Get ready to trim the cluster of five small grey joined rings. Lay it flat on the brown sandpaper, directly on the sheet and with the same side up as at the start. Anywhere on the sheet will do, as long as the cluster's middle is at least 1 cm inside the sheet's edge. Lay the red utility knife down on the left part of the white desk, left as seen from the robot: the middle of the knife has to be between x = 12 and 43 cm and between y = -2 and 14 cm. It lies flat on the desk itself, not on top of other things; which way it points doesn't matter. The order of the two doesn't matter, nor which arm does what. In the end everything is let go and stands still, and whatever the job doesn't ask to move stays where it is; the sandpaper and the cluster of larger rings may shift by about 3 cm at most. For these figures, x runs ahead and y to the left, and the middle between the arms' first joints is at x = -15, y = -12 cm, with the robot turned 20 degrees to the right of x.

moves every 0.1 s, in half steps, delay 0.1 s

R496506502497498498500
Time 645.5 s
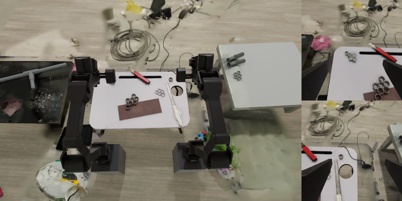C563 R555670382498566575600498504086 L441669378498564576600499504086

R486520512490490493500
R474538523481480486500
R458558531472470480500
R445576532463462476500
R435592532458454472500
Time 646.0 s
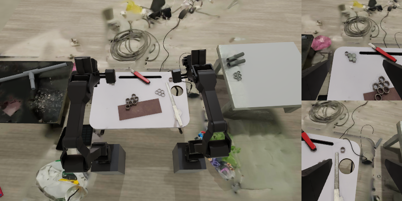C563 R549680386495577563597490520086 L441669378498564576600499504086

R429604527457446471500
R423614518455442470500
R423616508454440472500
R425614498456442476500
R433608491459444478500
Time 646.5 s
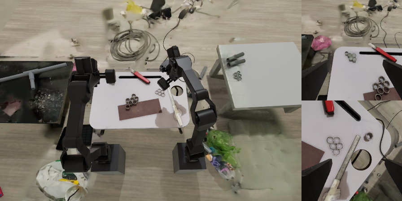C563 R529710389495598521569488572086 L441669378498564576600499504086

R441598482464450481500
R452580480469456485500
R466560483475468490500
R481536489486480495500
R492512497496492499500
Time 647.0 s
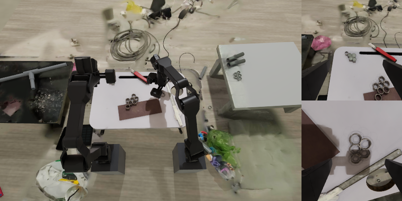C563 R519728384503600496540503592086 L441669378498564576600499504086

hold
hold
hold
hold
R498508506500498500470
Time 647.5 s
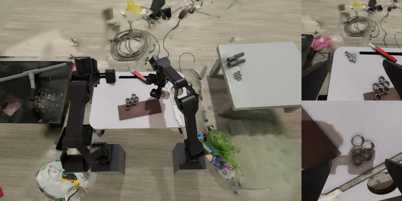C563 R519728384503600495540503592086 L441669378498564576600499504086

R498516513500498500470
R498524516500498500484
R498526513500496500506
R497524508
R500520503
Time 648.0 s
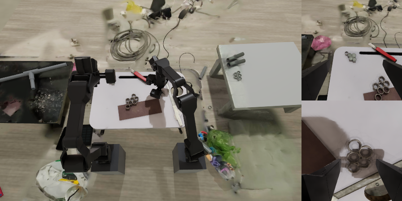C563 R519733387503600495538503593056 L441669378498564576600499504086

R502516501500500500495
R502512501500500500495
R500506500500500500479
R501502498498500499486
R501500498498500499492
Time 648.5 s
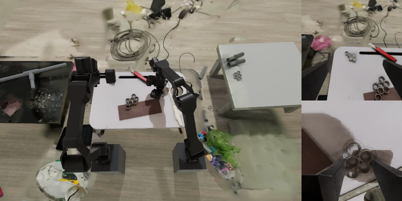C563 R519736387503600495537503593040 L441669378498564576600499504086

R500500500500500500494
R500500500500500500494
R500502500500500500494
R500480500500500500504
R501458498
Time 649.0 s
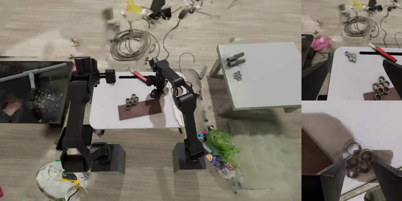C563 R518735387503600496537503593039 L441669378498564576600499504086

R487432483
R477416464
R481446472
R494482491
hold
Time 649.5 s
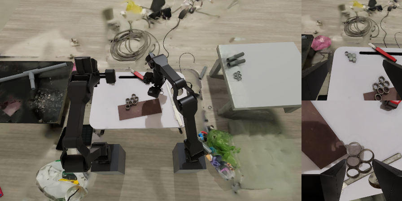C563 R515721382503600495537503593039 L441669378498564576600499504086

hold
hold
hold
R488504489500496500500
R462516460500486500500
R438530426500474500500
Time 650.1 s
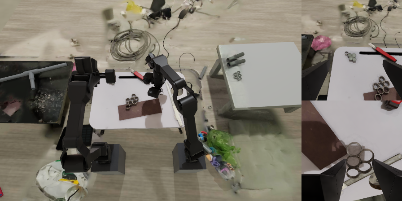C563 R514722381503600495535503594039 L441669378498564576600499504086

R431538404500468500500
R443538405500470500500
R465528433500480500500
R488510472500492500500
R499500494
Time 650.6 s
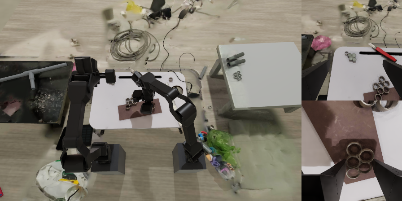C563 R502730362504600496514503599039 L441669378498564576600499504086

hold
hold
hold
R502510501
R502518501
R501524498
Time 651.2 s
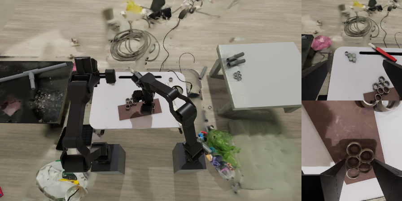C563 R502730362504600496514503599039 L441669378498564576600499504086

R500522500
R500516500
R501512498
R501504498500500500518
R500502500500500500518
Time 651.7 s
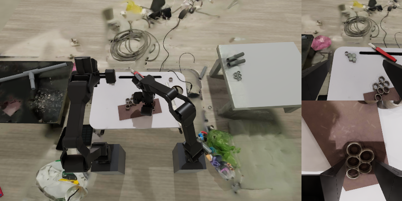C563 R502734362504600496514503599042 L441669378498564576600499504086

R500500500500500500512
hold
R500480500
R500462500
R492434524
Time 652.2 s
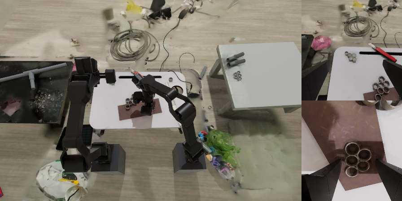C563 R502732362504600497514503599055 L441669378498564576600499504086

R488418543
R492442531
R499482509
hold
hold
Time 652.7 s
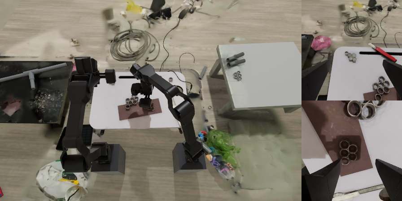C563 R500721367504600496514503599055 L441669378498564576600499504086

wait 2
L481478486500492500500
L463456473500484500500
L444434457500478500500
L438428453500476500500
L433424449500474500500
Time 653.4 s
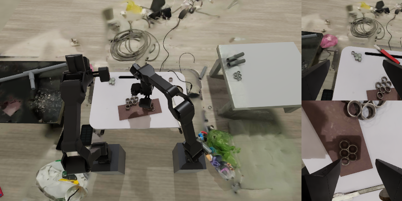C563 R500721367504600496514503599055 L433660372489565575599499515086

L435424450500474500500
L435426450500474500500
L436426452500474500500
L464456471500484500500
L490486490
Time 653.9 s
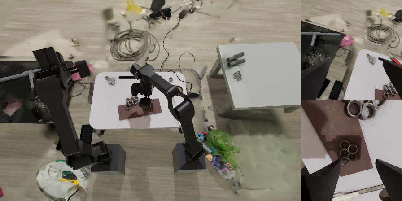C563 R500721367504600496514503599055 L417641360472564571593499537086

hold
hold
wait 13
R493502513502504504500
R477510550508518516500
R455516596516534529500
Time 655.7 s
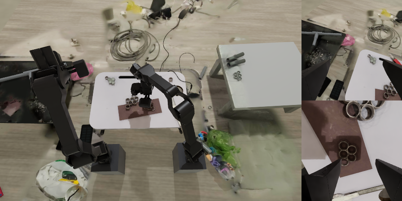C563 R499721369502600498516502599055 L416641360472565571593499537086

R445518635521546542500
R445514658524550549500
R455506662524548552500
R467498651521542550500
R482494620517532542500
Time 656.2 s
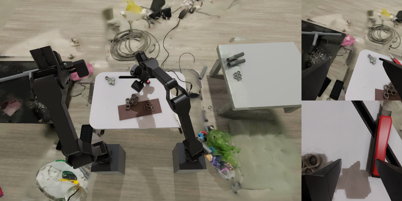C563 R486726404469593522553498584055 L416641360472565571593499537086

R492492576511520525500
R498498530505508511500
R498500506
hold
hold
